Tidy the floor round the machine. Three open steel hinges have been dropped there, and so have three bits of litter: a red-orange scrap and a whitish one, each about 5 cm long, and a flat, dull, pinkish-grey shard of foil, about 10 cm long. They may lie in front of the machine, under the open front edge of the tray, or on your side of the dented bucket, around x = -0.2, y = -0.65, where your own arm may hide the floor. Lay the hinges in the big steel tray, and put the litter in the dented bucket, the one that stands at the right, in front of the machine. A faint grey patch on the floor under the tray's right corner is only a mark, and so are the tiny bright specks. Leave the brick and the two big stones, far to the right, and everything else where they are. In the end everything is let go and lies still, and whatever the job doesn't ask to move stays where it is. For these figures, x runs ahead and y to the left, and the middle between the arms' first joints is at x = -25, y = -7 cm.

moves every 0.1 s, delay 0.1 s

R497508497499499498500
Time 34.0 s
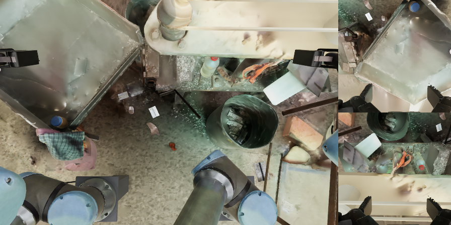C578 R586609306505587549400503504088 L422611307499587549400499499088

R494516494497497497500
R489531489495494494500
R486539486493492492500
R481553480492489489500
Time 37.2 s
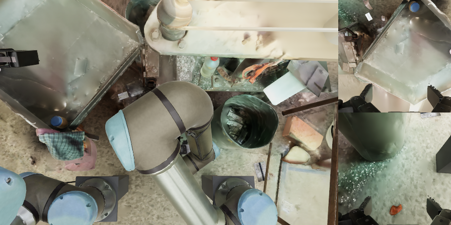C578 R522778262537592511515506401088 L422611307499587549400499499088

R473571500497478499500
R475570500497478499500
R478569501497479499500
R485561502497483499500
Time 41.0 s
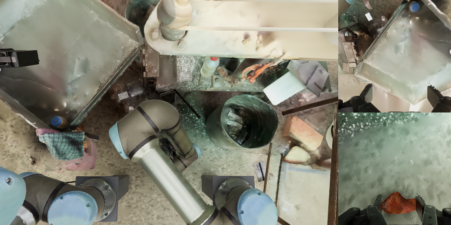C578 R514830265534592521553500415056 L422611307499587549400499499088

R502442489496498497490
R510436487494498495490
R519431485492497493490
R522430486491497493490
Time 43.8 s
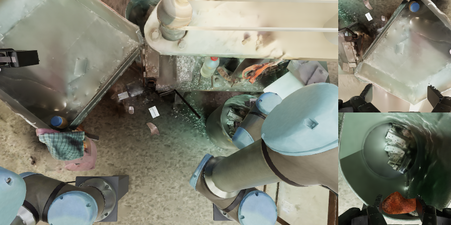C578 R596742279507599486600493501056 L422611307499587549400499499088

R519561519506483522490
R514565515507486519490
R503570507506490514490
R497573503504494509490
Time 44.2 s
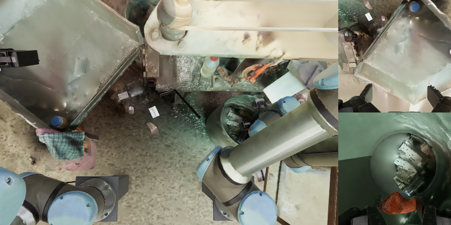C578 R602766285484598492596517521056 L422611307499587549400499499088

R490570499502497505490
R488565497501499502490
R487551496
R489542496
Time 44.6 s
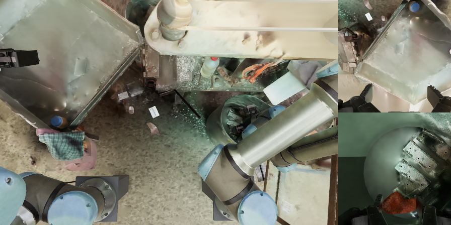C578 R599787285480598493595521524056 L422611307499587549400499499088

R492527497
R494519498
R497508499
R498504500
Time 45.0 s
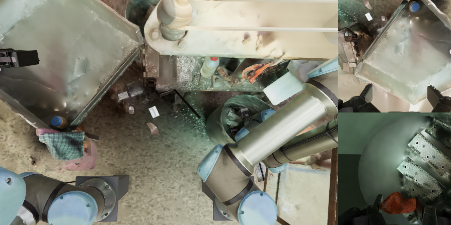C578 R596797283480598493595521524056 L422611307499587549400499499088

hold
hold
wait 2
R500499501500499501520
R500498500500499501520
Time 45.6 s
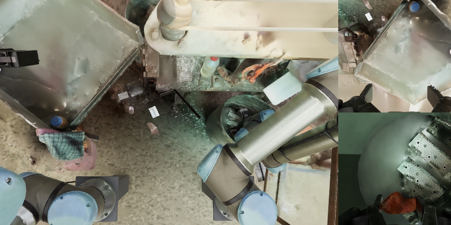C578 R595798283480598493595521524056 L422611307499587549400499499088

R501497501500500500520
R502496500500501499508
R502497500
R501498500
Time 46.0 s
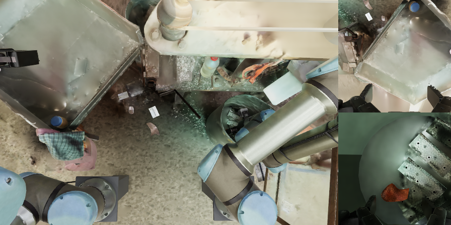C578 R596797283480598493595521524076 L422611307499587549400499499088

hold
hold
R503491501
R506482502
R510466504
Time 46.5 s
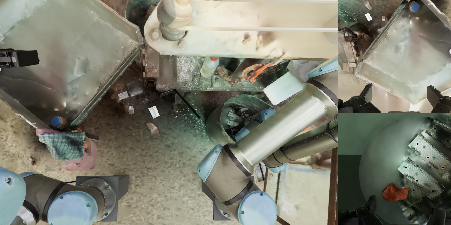C578 R596794284480598493595521524076 L422611307499587549400499499088

R512456505
R513441505501500500500
R512433503501501500500
R506428500503504499500
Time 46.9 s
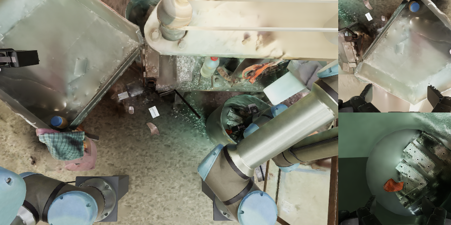C578 R600778285480598493595521524076 L422611307499587549400499499088

R499429497503506499500
R491435491505512498500
R488440487506516498500
R494450483506520498482
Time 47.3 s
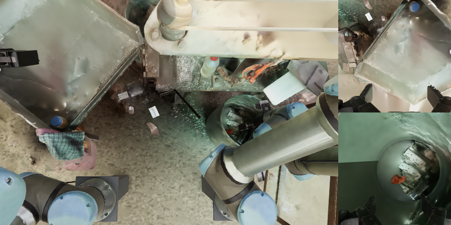C578 R599753284481598500597519515076 L422611307499587549400499499088

R503457482504521500482
R518464476502526501484
R526465471501530502500
R533475466500533503500
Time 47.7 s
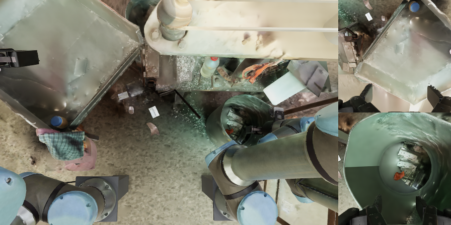C578 R601737276483598510597518487058 L422611307499587549400499499088

R534483464500534505500
R535498460498537507500
R537506458498539508500
R537519457497540510500
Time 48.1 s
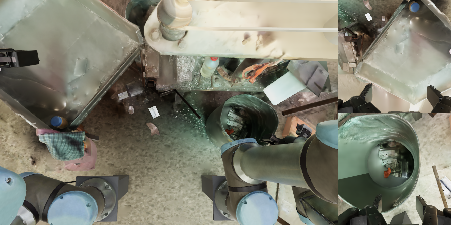C578 R614732263482597516580524446058 L422611307499587549400499499088

R537526458497540510500
R535536461496540511500
R533541462496540510500
R531549464496540511500
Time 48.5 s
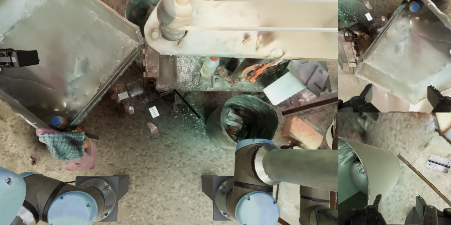C578 R630745246480595522534528410058 L422611307499587549400499499088

R529552466496540510500
R527558470496540511500
R525559471496540510500
R522562474496540510500
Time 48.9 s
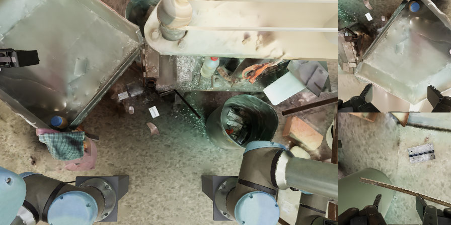C578 R639762236480594527488525404058 L422611307499587549400499499088

R520563475496540510500
R517566477496540511500
R515566478497540511500
R512566481497539511500
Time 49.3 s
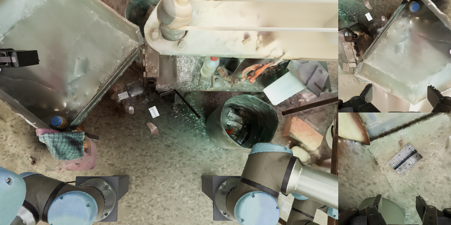C578 R647786227483593531439515422058 L422611307499587549400499499088

R510566484497538511500
R506559490498531510500
R503553496499524508500
R500537501499513504500
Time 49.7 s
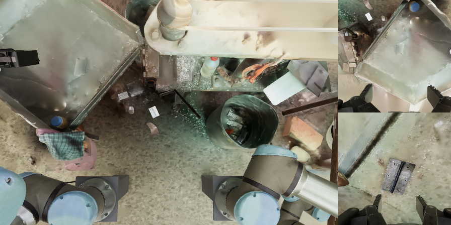C578 R651811222486592535409502458058 L422611307499587549400499499088

R498528504499507502500
R498512503
R499506502
hold
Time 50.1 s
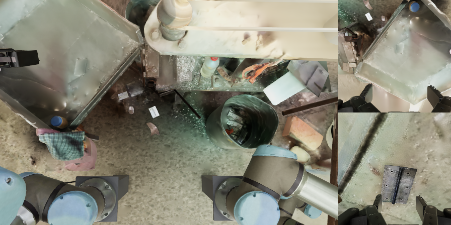C578 R650818223486593535407500464058 L422611307499587549400499499088

hold
R499506503
R498512506
R497521509500499500500
R496525510
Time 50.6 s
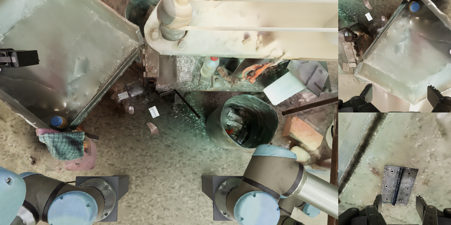C578 R650821224486593535407500464058 L422611307499587549400499499088

R496526511
R496524511500499500500
R497520509
R498517507
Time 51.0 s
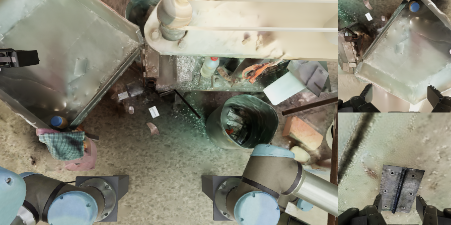C578 R649829228486593535407500463058 L422611307499587549400499499088

R499510504
R499506503
R499502501
hold
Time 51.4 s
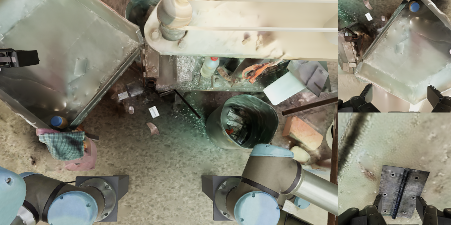C578 R648833229486593535407500462058 L422611307499587549400499499088

hold
hold
R499501500500500500460
R500500500500500500460
R500500500500500500460
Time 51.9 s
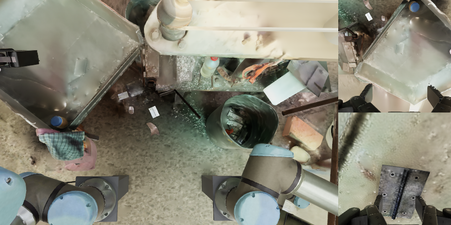C578 R648833229486593535407500462048 L422611307499587549400499499088

R500500500500500500461
R500500499500500500478
R501500499500500500485
R500500500500500500491
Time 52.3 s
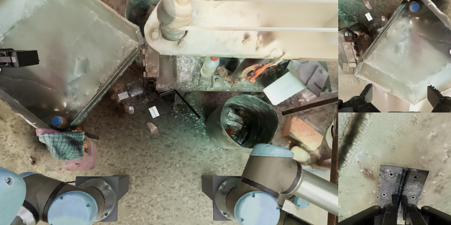C578 R648833229486593535407500462009 L422611307499587549400499499088

R500500500500500500491
R500500500500500500491
hold
R502491497
R503483494
R507466489498496497492
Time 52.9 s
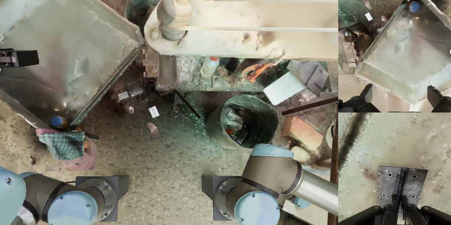C578 R649830228486593535407500462009 L422611307499587549400499499088

R509456488495492494492
R514440490490483490492
R516432494487477487492
R514425499485473486492
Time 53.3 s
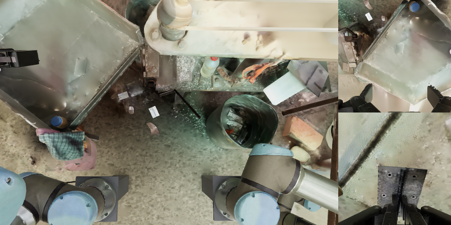C578 R653811225491597523416505446009 L422611307499587549400499499088

R511424503485473486492
R504423508484474489492
R499423510484476490492
R489425513485479493492
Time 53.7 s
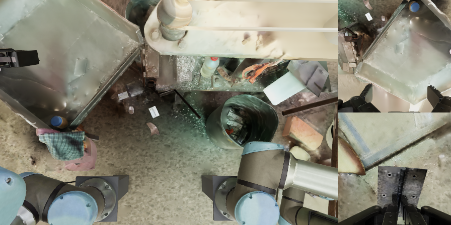C578 R655783227502600503439503421008 L422611307499587549400499499088

R482427515486480496492
R473430517486482499492
R467432517486484500492
R461437518487486501492
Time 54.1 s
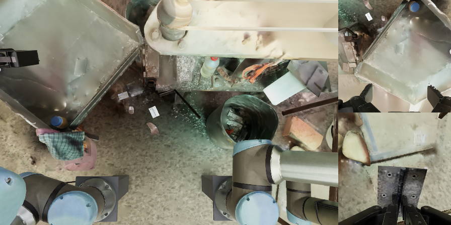C578 R646757233507599486460490409008 L422611307499587549400499499088

R458439519488487502492
R456445520490488502492
R455449520491489501492
R453454520492490501492
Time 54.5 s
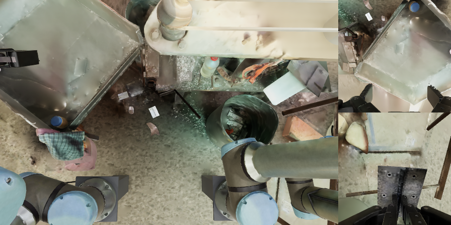C578 R632738239507596475473477406008 L422611307499587549400499499088

R451455520492491501492
R447455521493490500492
R444455521494490500492
R442456522495489500492
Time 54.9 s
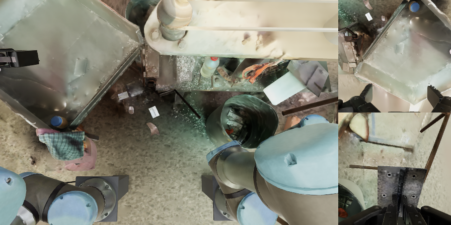C578 R610719247511593466487467406008 L422611307499587549400499499088

R441458522496489500492
R439460522498489500492
R438460523499489500492
R437461523500490500492
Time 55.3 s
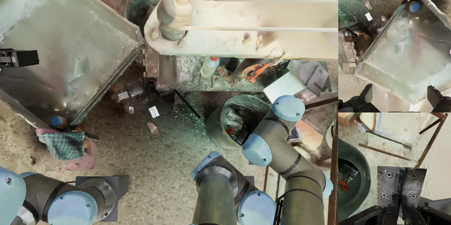C578 R591706253515592464498464407008 L422611307499587549400499499088

R436462523500489501492
R435464522501490502492
R434466522501490502492
R432470522502491503492
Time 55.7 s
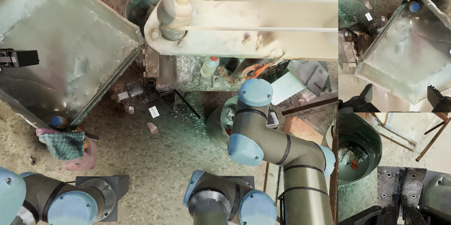C578 R564691262518593467513464407008 L422611307499587549400499499088

R431473522502490503492
R430477524502490504492
R429481525501490504492
R428487527501491506492
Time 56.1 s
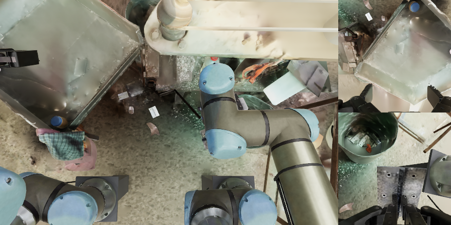C578 R541682269518594471525467409008 L422611307499587549400499499088

R428491527502491506492
R427497527502491507492
R426501527502491507492
R427506526501492507492
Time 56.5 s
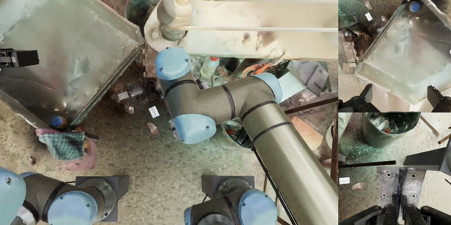C578 R514679279514596475538472412008 L422611307499587549400499499088

R427508526501492507492
R427512526501492507492
R427514526500492508492
R428516526500492508492
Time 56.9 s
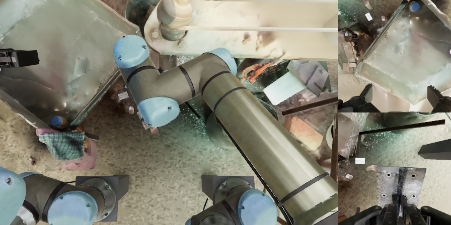C578 R484683289506597477550477417008 L422611307499587549400499499088

R428517527500492508492
R429517527500493508492
R428517529499493509492
R429516529499493510492
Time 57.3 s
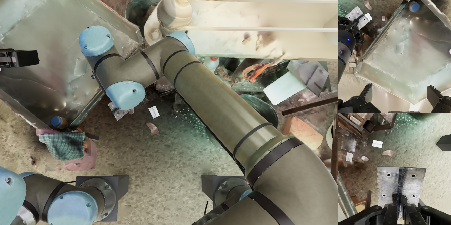C578 R461688297499597477559482421008 L422611307499587549400499499088

R429515530499492510492
R429514529499493510492
R429515530499493511492
R430517528498493511492
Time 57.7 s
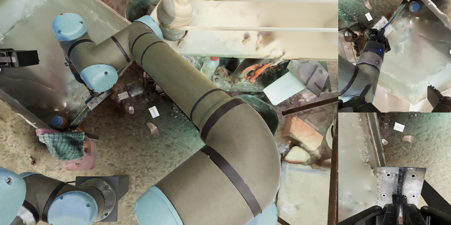C578 R434693308489596475568489427008 L422611307499587549400499499088

R433517528498493511492
R444521522498494509492
R454525518499495508492
R471530511500497505492
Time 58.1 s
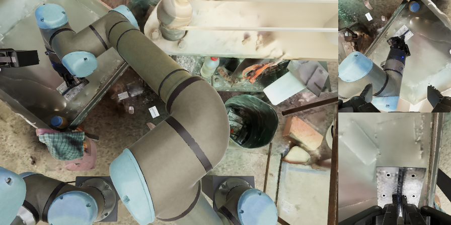C578 R410701318478593472575498434008 L422611307499587549400499499088

R480533507500498503492
R492528502
R496521500
R500510499
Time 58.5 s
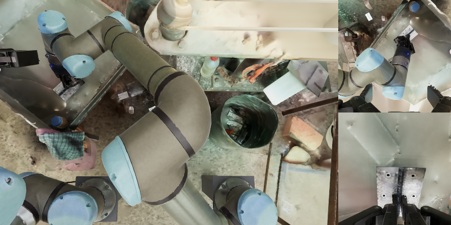C578 R405710320476593471576500435008 L422611307499587549400499499088

R500506499
R500502499
R500502499
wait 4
R500500500500500500520
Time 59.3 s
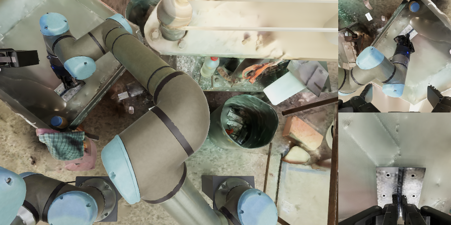C578 R405712319476593471576500435008 L422611307499587549400499499088

R500499500500500500520
R500498500500500500520
R500497500500500500508
R500497500
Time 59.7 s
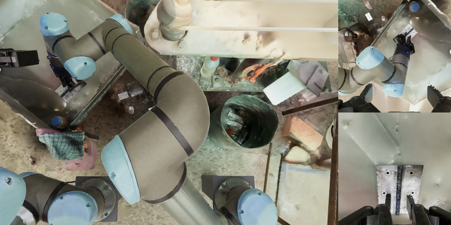C578 R405712319476593471576499435028 L422611307499587549400499499088

R499497501
R499496501
R499497501
hold
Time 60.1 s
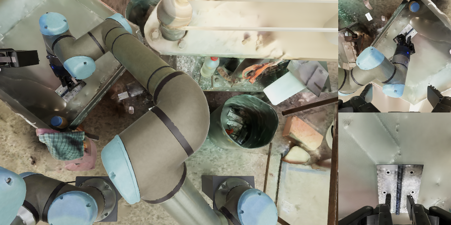C578 R405712319476593471576499435028 L422611307499587549400499499088

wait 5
R500491500
R501482500
R503474495500498501500
R506474491501496501500
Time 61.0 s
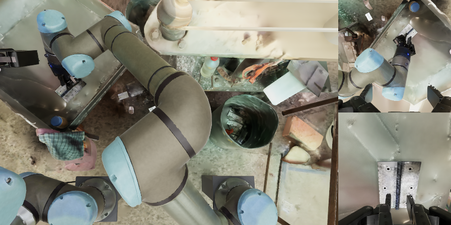C578 R405707319476593471576500435028 L422611307499587549400499499088

R513484482503492501500
R519496475504489500500
R528508464506484501540
R534513459507482501540
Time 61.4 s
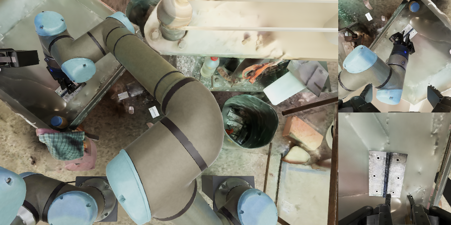C578 R411703311478594472584504446029 L422611307499587549400499499088

R543514455510480503540
R548512456512480504540
R551511461514481505526
R549512467515483505513
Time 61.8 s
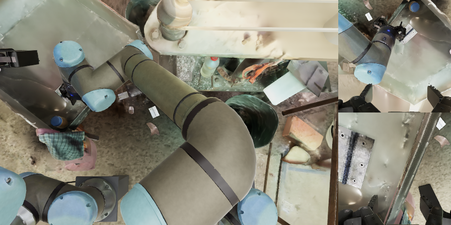C578 R426707296480596479594513467076 L422611307499587549400499499088

R546520474516486503500
R544528478516488501500
R541542483517491498500
R540552485518492496500
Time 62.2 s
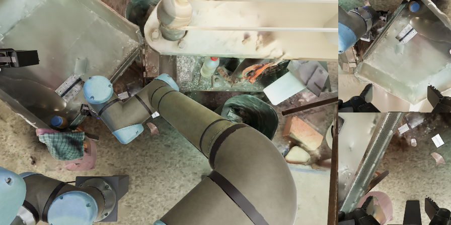C578 R443715287478597495597521488083 L422611307499587549400499499088

R538562487518494495500
R537566488517494494500
R534568489516494494500
R532569489515494494500
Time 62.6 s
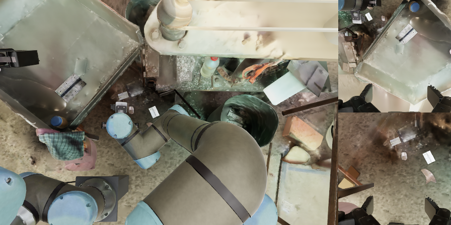C578 R456737283483597516599517501083 L422611307499587549400499499088

R531569489514495495500
R531570489513495495500
R531568490513495496500
R530567490512494496500
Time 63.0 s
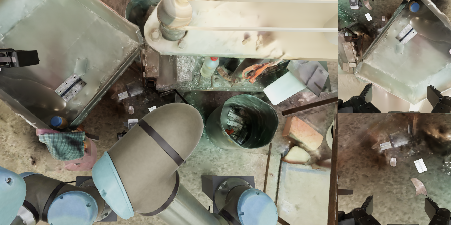C578 R467761280486593533599511510083 L422611307499587549400499499088

R530565491511494497500
R529565492511494497500
R529566493511495498500
R528567493512495498500
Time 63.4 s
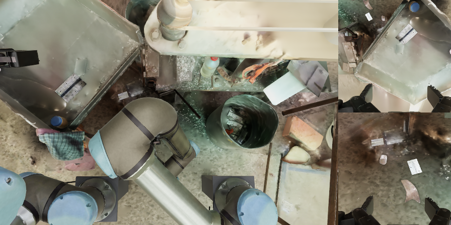C578 R477785277486588546598506519083 L422611307499587549400499499088

R526567495512495499500
R525566498512495499500
R520558503509496499500
R515550507507497499500
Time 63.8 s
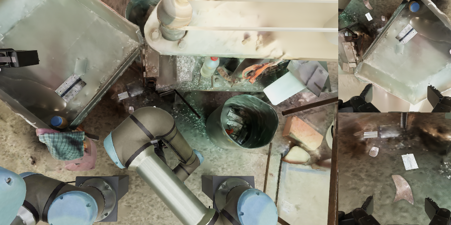C578 R487811276483579559596501527083 L422611307499587549400499499088

R507534509504498500500
R503525509
R501512505
R502506502
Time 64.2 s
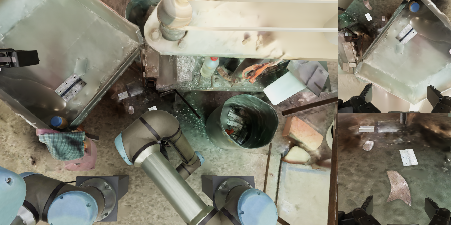C578 R488820280481576562596501528083 L422611307499587549400499499088

R502502499
R502501499
R502501499
R502501499
R501501499
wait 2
R499506504
R498511508
R496517514501499500500
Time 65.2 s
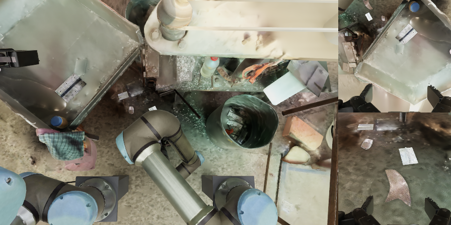C578 R488823281482577561596500528083 L422611307499587549400499499088

R495519516
R495520517
R495519516
R496516514
